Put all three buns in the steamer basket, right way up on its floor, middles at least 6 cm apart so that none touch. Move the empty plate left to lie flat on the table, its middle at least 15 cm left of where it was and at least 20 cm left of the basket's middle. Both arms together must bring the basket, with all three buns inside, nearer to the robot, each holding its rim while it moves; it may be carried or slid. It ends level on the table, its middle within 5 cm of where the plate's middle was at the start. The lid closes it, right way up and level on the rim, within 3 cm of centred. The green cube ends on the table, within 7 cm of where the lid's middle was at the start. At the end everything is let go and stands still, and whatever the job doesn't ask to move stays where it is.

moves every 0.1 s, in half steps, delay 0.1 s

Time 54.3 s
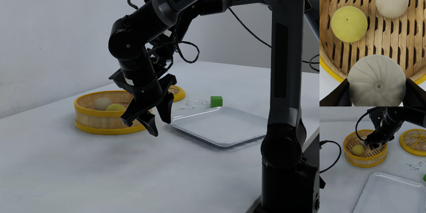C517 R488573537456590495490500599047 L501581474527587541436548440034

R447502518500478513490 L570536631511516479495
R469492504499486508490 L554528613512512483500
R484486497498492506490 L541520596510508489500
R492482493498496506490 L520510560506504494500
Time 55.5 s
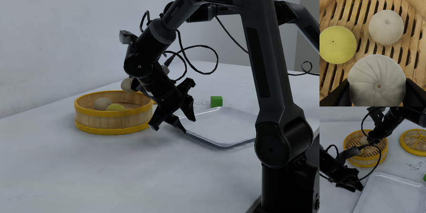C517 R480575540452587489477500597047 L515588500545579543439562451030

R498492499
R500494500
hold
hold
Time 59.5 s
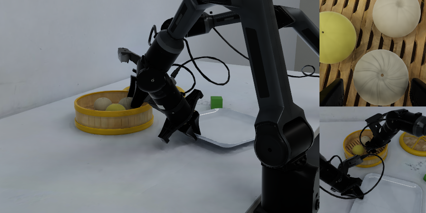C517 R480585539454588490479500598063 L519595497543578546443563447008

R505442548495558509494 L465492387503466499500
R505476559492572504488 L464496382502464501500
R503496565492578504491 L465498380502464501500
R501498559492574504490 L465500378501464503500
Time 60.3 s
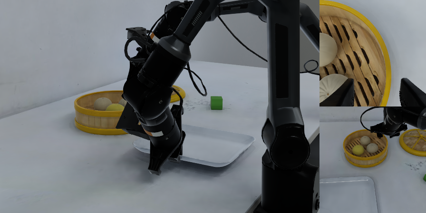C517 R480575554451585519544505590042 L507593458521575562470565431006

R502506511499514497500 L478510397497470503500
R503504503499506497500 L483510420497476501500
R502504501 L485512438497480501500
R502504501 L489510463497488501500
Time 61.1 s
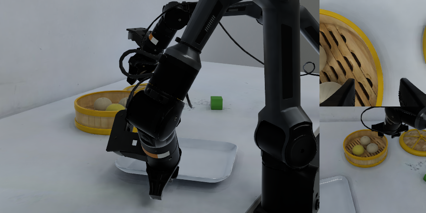C517 R480575556453586523552505586041 L503593440509575566483566427006

L494506492
L494506494
L494506494
L496506494
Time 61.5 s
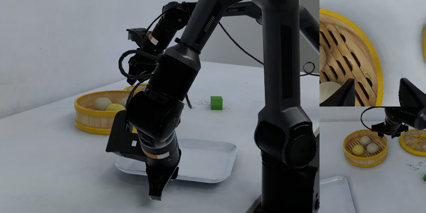C517 R480575556454586523552505585041 L503593440509575566484566427006

L495504496
L497502497
L497502497
L497502497
L497502497
L497502497
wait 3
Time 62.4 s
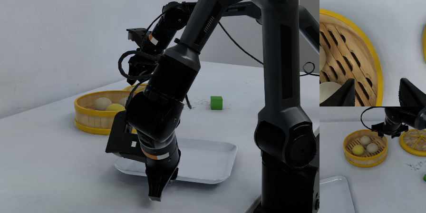C517 R480575556454586523552505585041 L502594440508575565484566426006

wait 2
L500500500500500500514
L500500500500500500510
L506496506503500499505
L514490515508502494500
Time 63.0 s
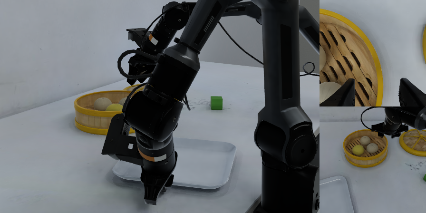C517 R480575556454586523552505585041 L500595437505579562483561423017

L514492515508502494500
L513492513508502496500
L509496510505502497508
L506498506503500499508
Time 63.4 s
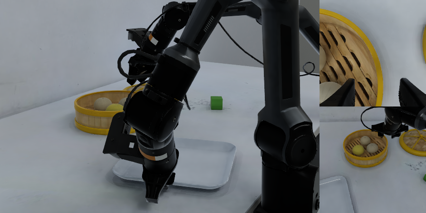C517 R480575556454586523552505585041 L501594438507577564483564425018

L504500506
hold
hold
hold
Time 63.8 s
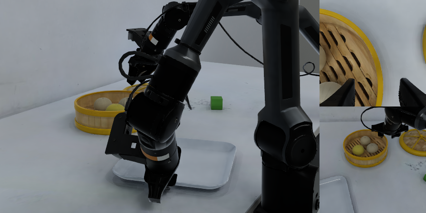C517 R480575556454586523552505585041 L502594439507576564484565425024

L498480489501500504500
L497460478500500506500
L483438494497504520500
L470428513491506533500
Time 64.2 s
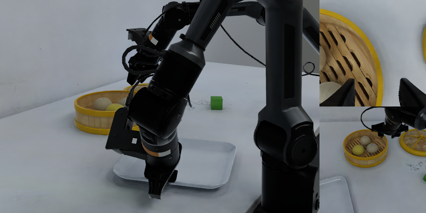C517 R480575556454586523552505585041 L502591438504576565482564426024

L449434563482508530505
L433446604471508522505
L418456629464504518506
L411460632462500519500
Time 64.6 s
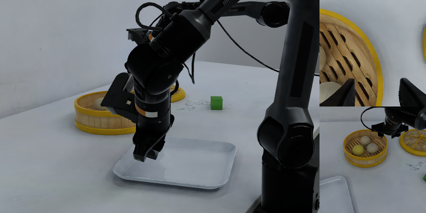C517 R480575556454586523552505585041 L495581450499583556466553422029

L407466631463500521505
L404474632467500523500
L400484633470500521500
L398490634473500525500
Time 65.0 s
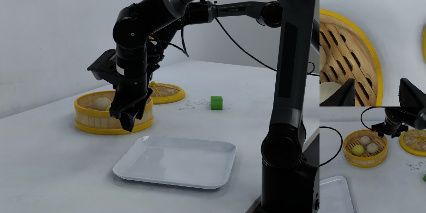C517 R480575556454586523552505585041 L483577473494592538458532415034

L395494635476500526505
L397496636479502525505
L406496629480502523505
L413496620480502521500
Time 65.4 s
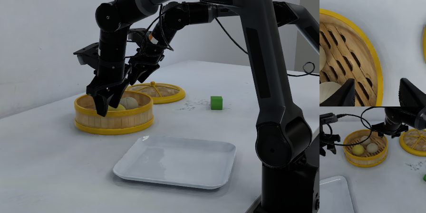C517 R480575556454586523552505585041 L466577496484596525452515414039

L427496598483502518500
L440496577486500516500
L462494544492500512500
L478494520496498507500
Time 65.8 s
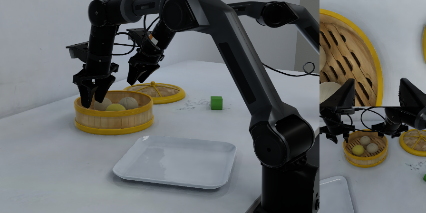C517 R480575556454586523552505585041 L456578512478596517448503414041

L487492506498498506500
L489490502500496506500
L488492504503496505500
L490492505503498505500
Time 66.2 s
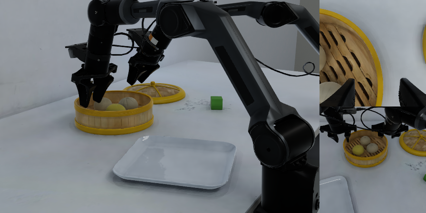C517 R480575556454586523552505585041 L455578513477596514449501414041

L492492506
L492496504
L494496504
L497498503
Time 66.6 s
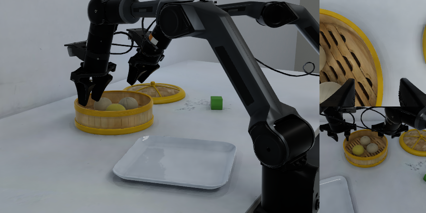C517 R480575556454586523552505585041 L454577513476596514449500414041

hold
hold
hold
hold
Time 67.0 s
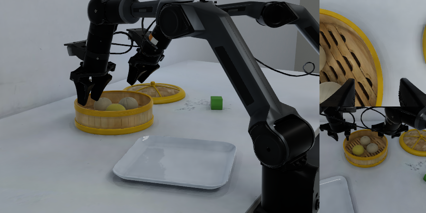C517 R480575556454586523552505585041 L454577513475596515449500414041

hold
R500516500501500496500 L499514504
R499532502500500494500 L500528506
R497546503501500492495 L500542506500500500496
R496550505499500489495 L499550504
R496544505501500492495 L499548502498500499494
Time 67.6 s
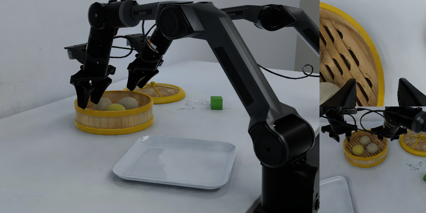C517 R480581556456587523552503585038 L453581515474595516449501414039

R499536504500500494500 L498542499498500499495
R499522504 L501526498
R499508504 L501514496
R499500504500498500494 L501508496499498497494
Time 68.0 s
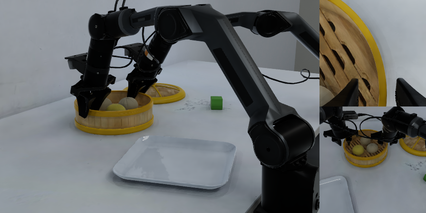C517 R480587557460589523552501585035 L453586515474595516449500414034

R497498501500498500494 L503506497499498497494
R497498501500500500488 L501506496499500497488
R498498499498500499488 L501506496498500499488
R502500501498500499488 L501504496498500499488
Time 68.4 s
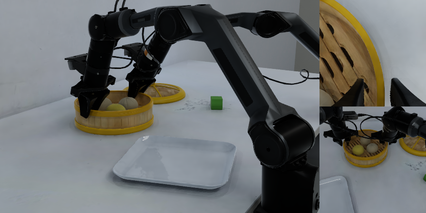C517 R479586557460588523552501585022 L453586515474595516449500414021

R502502501498500499489 L501504496498500499490
R502502501500500500491 L501504496498500499492
R501500496500498500494 L503504499499500497494
R501502496500500500495 L503504499499500497495
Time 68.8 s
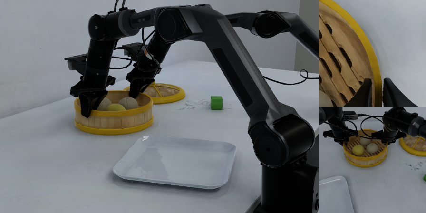C517 R479586558460589523551501586011 L453586515474595515449500414011

R501500496500502500495 L504502499501500498495
R501500496498502499504 L503502499500500500504
L503504499
L503502499
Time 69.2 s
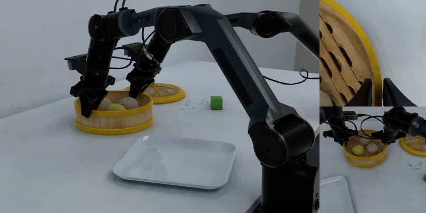C517 R479586558460589523551501586010 L453586515474595515449500414011

hold
hold
hold
hold
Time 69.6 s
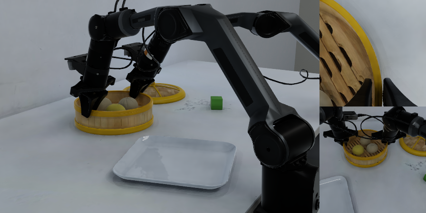C517 R480586558460589523551501586010 L453586515474595516449500414011

hold
hold
hold
hold
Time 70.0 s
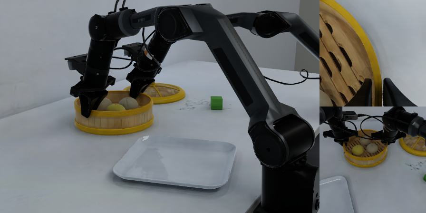C517 R480586557460589523551501586010 L453586515473595516449500414011

hold
R509484499 L513486498
R520468496 L523470495
R550462489 L553464488
R572458486 L574458487
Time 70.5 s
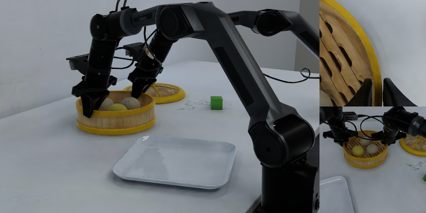C517 R483586556462590523552500586010 L455586513475596514449499414011

R590462484502500507500 L594462485
R596466486502500511500 L599466487507500504500
R600470485504500514500 L604470487506500506500
R600474485504498514500 L604474485506500506500
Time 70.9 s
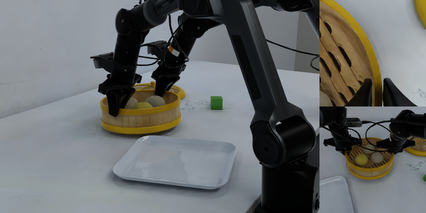C517 R501584551466591522553499585010 L473584509478597512449499414011

R600476485504498514500 L604476485508498507500
R601476483502498511500 L605478483509498505500
R601478483502498511500 L607480483507498504500
R603480482502498511500 L608480482507500504500
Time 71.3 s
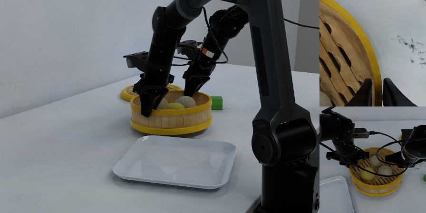C517 R521583547465591523553499585010 L493583505477596512448498414011

R603482482501498511500 L608482482507500504500
R603484482501498509500 L608484482507498504500
R592490483501498509500 L598490485508498503500
R585494485501498509500 L587494487508500503500
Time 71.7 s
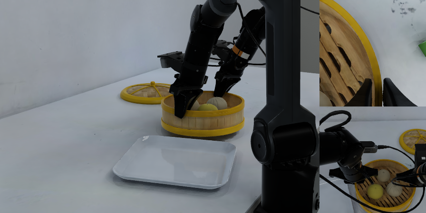C517 R540583542464590523553499585010 L513582500476596512448498414011

R565506490501498509500 L566506493506500502500
R548514495501498509500 L549514498506500502500
R523518501502498507500 L525518502506500502500
R505518504502498507500 L509518505506498502500
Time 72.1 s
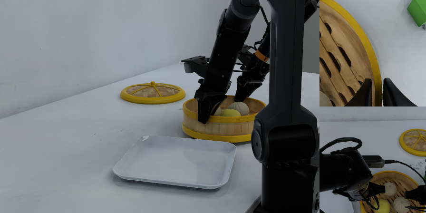C517 R552586539462590523553500585010 L525585497475596513448498415011

R496508505500498506500 L499508508506498502500
R496504505 L497502508
R498504506 L497500508
R498504506 L497500508
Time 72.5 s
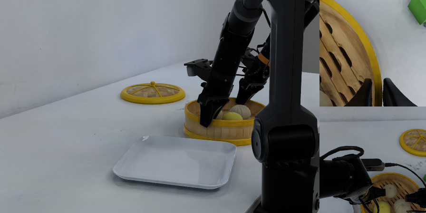C517 R553587539460589524553501585010 L525587497474596514448499414011

R498504506 L497500508
R498504506 L497500508
R498504506 L497500508
R499502504 L499500508
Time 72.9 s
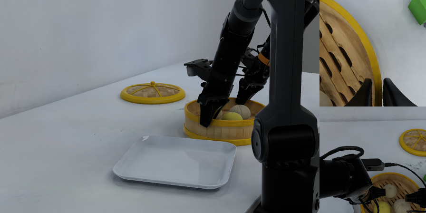C517 R553587539460589524552501585010 L525587497474596514449499414011

R499504504499500502523 L499500508502500501522
R499504504499500502523 L500500506502500501522
R501502504503496499513 L498498506502502501513
R501500503505492497500 L499494504
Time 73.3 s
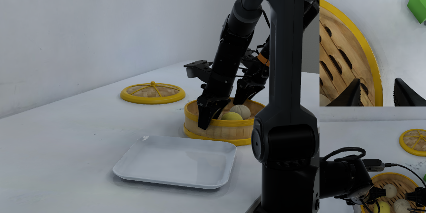C517 R552587540459588522556505583031 L525587498474596514450499413031

R501500503505492497500 L499494502
R502500501505494497500 L497496501
L497496501
L499496502
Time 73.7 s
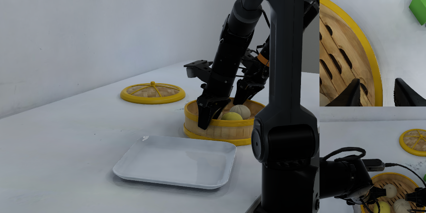C517 R552587540459588523553503585032 L525587498474596514450499414031

L499496502
R501480503 L499478502
R501462503 L500462500
R487438513 L496438488
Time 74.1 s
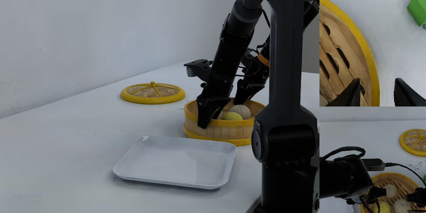C517 R553586540460588524552500585032 L525586498474595515448499414031

R473424523 L494424475500500500500
R443444555497498503500 L480440434499504502500
R419470582497494501500 L464462399501506503500
R403488598497492501500 L454482373501508504500
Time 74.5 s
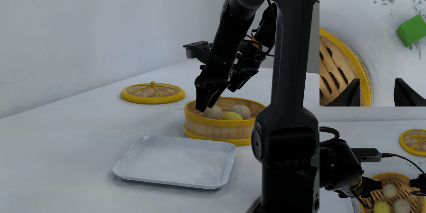C517 R547577547460588525552499585032 L523575493472594518446500416031

R393496597497488503500 L455490366501510504500
R389498597499488504505 L462490382503510503500
R386496599499488504505 L466490394503510503500
R386496601498490506500 L474494420504508501500
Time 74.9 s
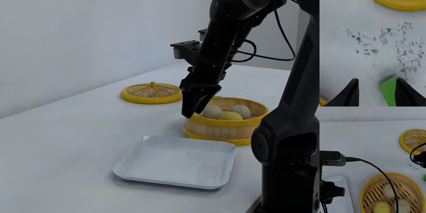C517 R531577565461589523548498588035 L514572471470593520442499419031

R388496601498490506500 L483496439502508501500
R388494601498490506500 L492498468
R389494602498490506500 L500500487
R396496600499492504505 L503502497
